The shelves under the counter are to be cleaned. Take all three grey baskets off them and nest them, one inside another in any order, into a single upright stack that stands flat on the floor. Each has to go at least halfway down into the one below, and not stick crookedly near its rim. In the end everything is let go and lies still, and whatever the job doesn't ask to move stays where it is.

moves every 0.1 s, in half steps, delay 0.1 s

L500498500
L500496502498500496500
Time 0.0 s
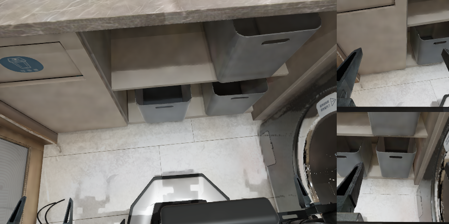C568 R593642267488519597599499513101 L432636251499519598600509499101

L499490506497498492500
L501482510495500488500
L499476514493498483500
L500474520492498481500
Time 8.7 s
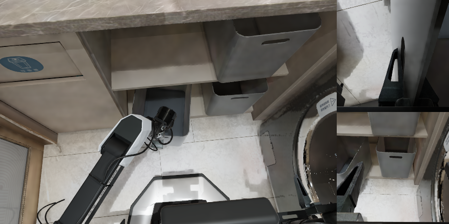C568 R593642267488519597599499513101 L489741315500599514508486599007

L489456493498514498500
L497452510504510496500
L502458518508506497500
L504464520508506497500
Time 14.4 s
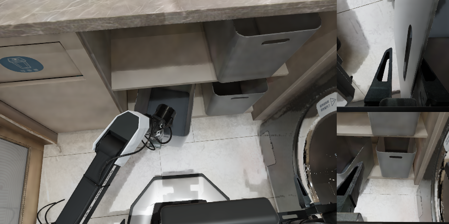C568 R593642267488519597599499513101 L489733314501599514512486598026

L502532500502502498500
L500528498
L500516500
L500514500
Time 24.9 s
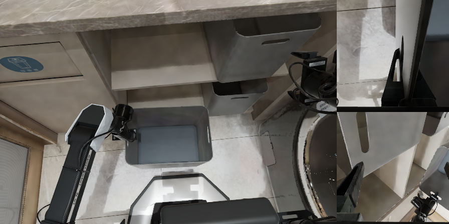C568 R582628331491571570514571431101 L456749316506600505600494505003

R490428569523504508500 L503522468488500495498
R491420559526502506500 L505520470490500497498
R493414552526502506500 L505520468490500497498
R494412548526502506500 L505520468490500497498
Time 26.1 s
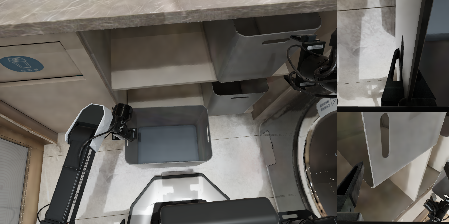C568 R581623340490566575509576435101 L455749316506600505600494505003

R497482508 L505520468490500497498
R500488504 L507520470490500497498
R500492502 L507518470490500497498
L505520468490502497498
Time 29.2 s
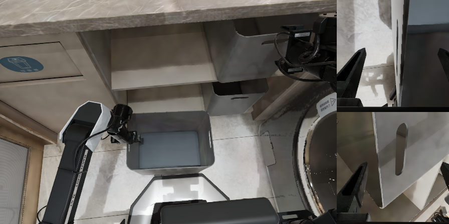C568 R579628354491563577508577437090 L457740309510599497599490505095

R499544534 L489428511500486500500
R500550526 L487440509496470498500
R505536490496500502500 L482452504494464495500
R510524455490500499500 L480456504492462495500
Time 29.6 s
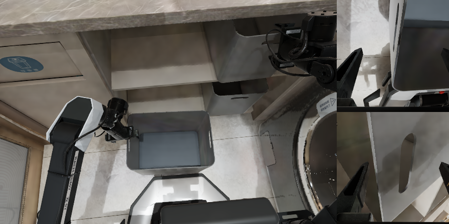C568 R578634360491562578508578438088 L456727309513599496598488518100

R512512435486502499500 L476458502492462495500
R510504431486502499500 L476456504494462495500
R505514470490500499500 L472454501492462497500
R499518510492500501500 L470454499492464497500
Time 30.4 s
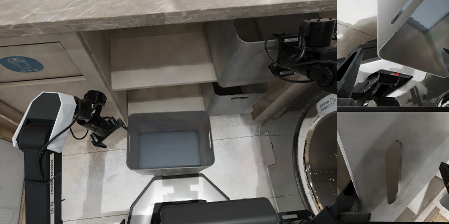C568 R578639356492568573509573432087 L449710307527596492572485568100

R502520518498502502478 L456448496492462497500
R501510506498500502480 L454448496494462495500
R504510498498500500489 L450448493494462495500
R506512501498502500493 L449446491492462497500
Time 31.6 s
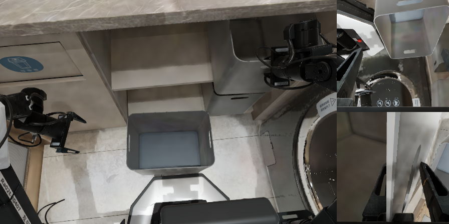C568 R573642342496585553509553416034 L426682299544590500507497600100

R457492448474492498485 L454464496496478500500
R451492447470490497486 L456464496496478500500
R450484455472482497483 L468480499498486502500
R453474466474476498489 L482492502502494504500
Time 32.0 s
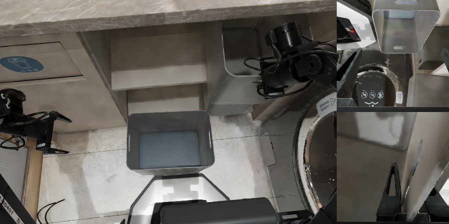C568 R565643330497595531515532406017 L419675298546589504491500600100

R469456463480472496485 L492500503
R479446462488472499488 L494502501
R486450481500480502491 L494502503
R489456487508484505494 L494502503
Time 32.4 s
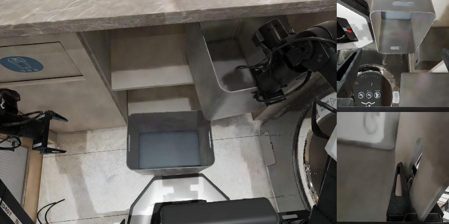C568 R561640319498600509534509406006 L417674298546589505489500599100

R493460487510486505500 L496502502
R505460484510488503500
R503462484508490503500
R497468494510492505497
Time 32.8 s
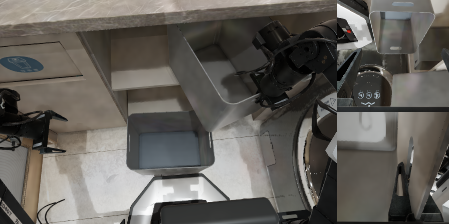C568 R561638314498600505543505410004 L417674298546589506489499599100

R494472495510492505497
R494472497512492505497
R497474494510492505497
R497474492509492507497
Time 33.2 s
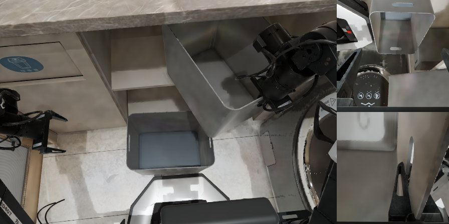C568 R561637311499600503549503413004 L417674298545589506489499599100

R497474492509494507497
R496476496510494505497
R494478501512496505497
R493478505511498507497
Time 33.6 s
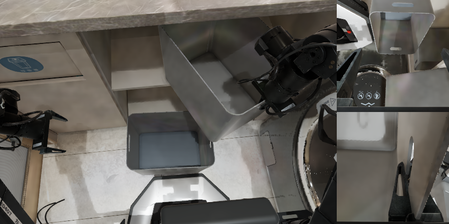C568 R562636309499600502552502415004 L417674298545589506489499599100

R493478507511500507497
R495478510511500507497
R495478510511502507497
R495482510510502505497
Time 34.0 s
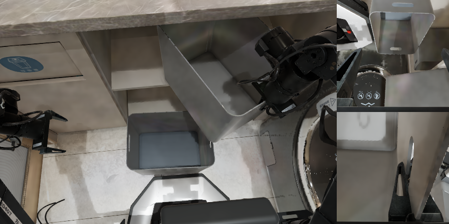C568 R562635308499600503553504415004 L417674298545589506489499599100

R495488508508500505497
R498494504
R498496502
hold
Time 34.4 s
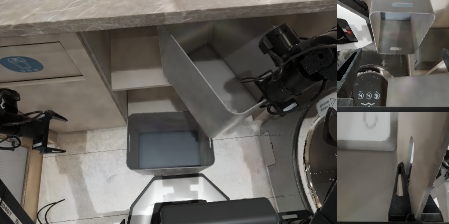C568 R561634310496600507552508415004 L417674298545589506489499599100

hold
hold
hold
hold
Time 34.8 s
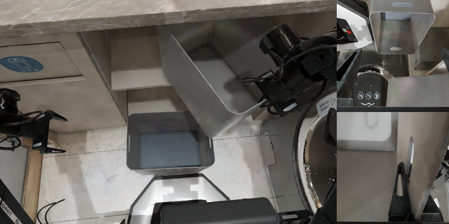C568 R561634309496600507552508415004 L417674298545589506489499599100

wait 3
R501498490500492500497
R504494480500484500497
R505490466500472500497
R506488458500466500497
R504492458500462502497
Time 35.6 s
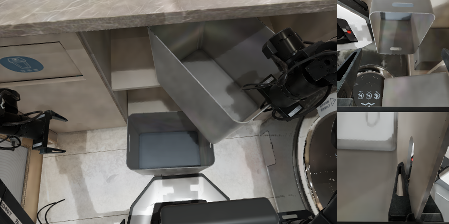C568 R562633305496600507564508424004 L417674298545589506489499599100

R500494460498462502497
R495500467498462502497
R490504473500462502497
R484516480498462502497
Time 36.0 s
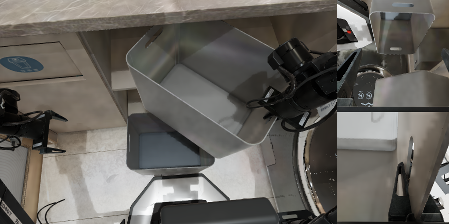C568 R563632299494600506583508445004 L417674298545589506489499599100

R479524488498460502497
R472544503496462500497
R465560513494464499497
R471552511494478499497
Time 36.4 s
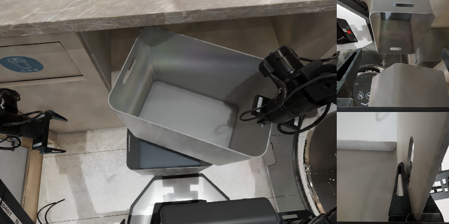C568 R559637299493600505595509470004 L417674298545589506489499599100

R473552512492484497497
R472554518494480497497
R463566529494476497497
R475548512492486497497
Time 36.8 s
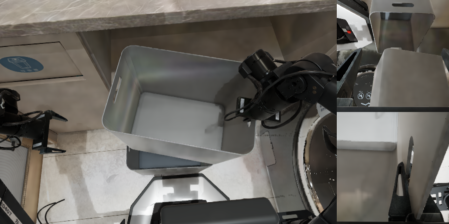C568 R553646304494600504599507485004 L417674298545589506489499599100

R477546510492488497497
R472544518496484500497
R468548523496484500497
R472540516494488497497
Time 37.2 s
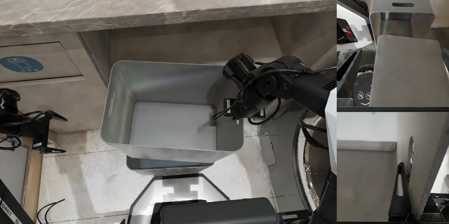C568 R549656308496600502600504495004 L417674298545589506489499599100

R483524507494492499497
R484518505496494502497
R484516505496494502497
R484518505496494502497
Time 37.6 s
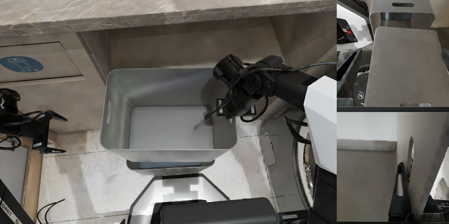C568 R546661311498600502600502500004 L417674298545589506489499599100

R486516503496494500497
R488514501496494500497
R488512499496496502497
R488512499494496501497
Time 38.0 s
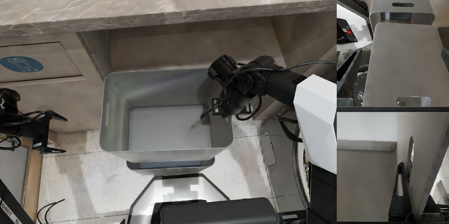C568 R544664312499600502600501503004 L417674298545589506489499599100

R488512499494496501497
R490510497496496502497
R495504493
R495502491
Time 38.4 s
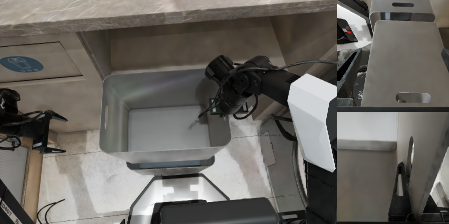C568 R543665314499600502600501505004 L417674298545589506489499599100

R497502490494500501497
R499502490494500501497
R499502490494498501497
R499502492
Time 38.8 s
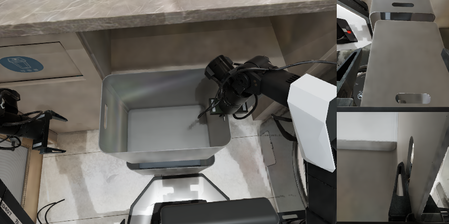C568 R543665313498600502600502506004 L417674298545589506489499599100

R499500494
hold
hold
hold
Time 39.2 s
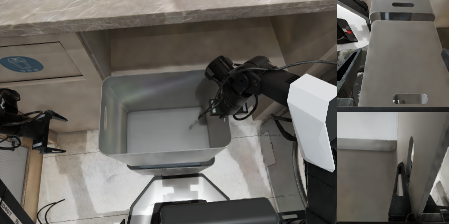C568 R543665312498600500600502506004 L417674298545589506489499599100

hold
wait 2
R507512495
R513524491500502500497
R519534488
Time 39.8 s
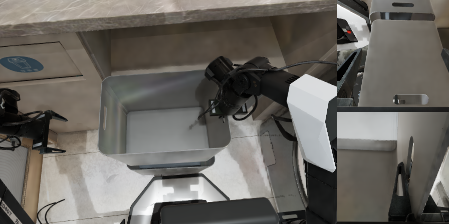C568 R543666312497600501600503506004 L417674298545589506489499599100

R521536486
R517536490
R511534495
R508534497
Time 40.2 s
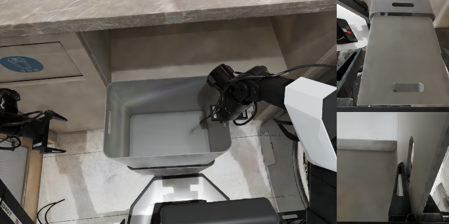C568 R545673311497600500600503505004 L417674298545589506489499599100

R506538497
R511544495496502500497
R513550493
R513564493498500502497
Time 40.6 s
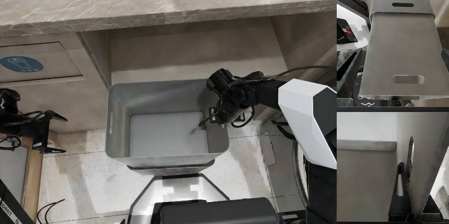C568 R545679311496600501600504505004 L417674298545589506489499599100

R515576493
R515558489
R515560491496502500497
R513568493
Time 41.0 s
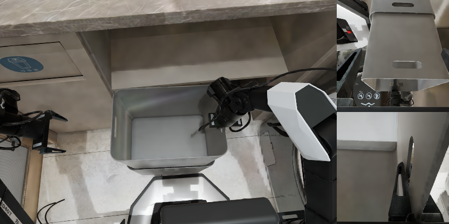C568 R546691311495600501600505505004 L417674298545589506489499599100

R511562495
R513564491
R511570493
R509574493498500500497
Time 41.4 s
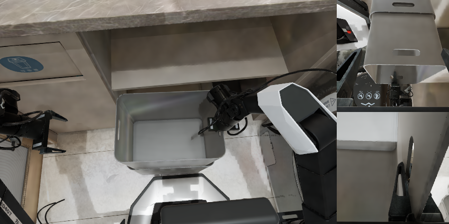C568 R546702312494600501600506505004 L417674298545589506489499599100

R511576491
R511572491
R509564491
R511542491
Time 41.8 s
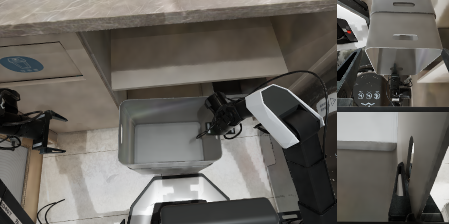C568 R547715312493600501600507505004 L417674298545589506489499599100

R509532491
R509530491
R509534491
R509528493
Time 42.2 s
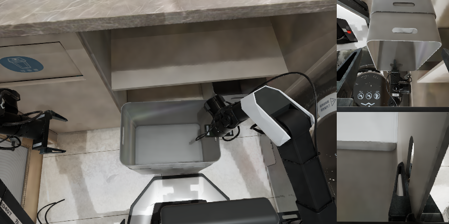C568 R547721311493600501600507505004 L417674298545589506489499599100

R509524493
R507522493
R507522493
R507522493
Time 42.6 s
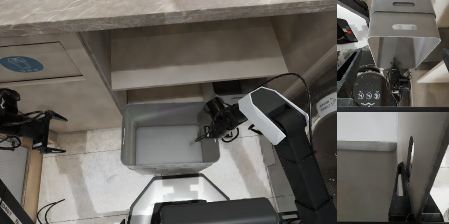C568 R547725311493600500600507505004 L417674298545589506489499599100

R507520495
R507516495
R507510495
R507506495
